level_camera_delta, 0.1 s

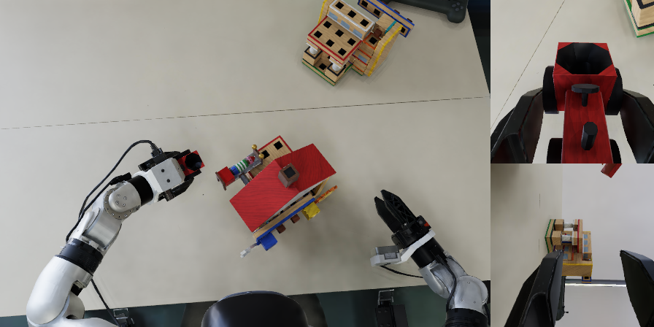R 255 834 206, -57 2 82, -1 -100 2, 44. L -125 875 280, 59 56 57, 47 33 -82, 54. Camera 950, 0 95 31, 100 0 0

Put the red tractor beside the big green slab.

R500500500500500500500 L518510483504512504487
